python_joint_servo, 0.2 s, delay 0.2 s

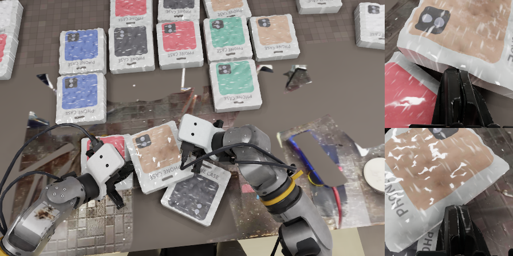R joints -44 -23 29 -2 2 50 60, 305 10 55, 15 67 -72, 98 -22 0, 0. L joints -3 56 -2 -36 -41 51 -24, 261 117 53, 55 -57 -61, -73 -69 -1, 0. Camera 101 -14 680, 37 2 -93, 4 -100 0
right.servo_j([-0.776, -0.409, 0.500, -0.040, 0.034, 0.875, 1.054])
right.gripper.move(0.000)
left.servo_j([-0.056, 0.975, -0.036, -0.632, -0.721, 0.898, -0.411])
left.gripper.move(0.000)

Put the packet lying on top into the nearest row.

right.servo_j([-0.722, -0.485, 0.454, -0.096, 0.054, 0.871, 1.087])
left.servo_j([-0.202, 0.900, -0.164, -0.646, -0.726, 0.992, -0.363])
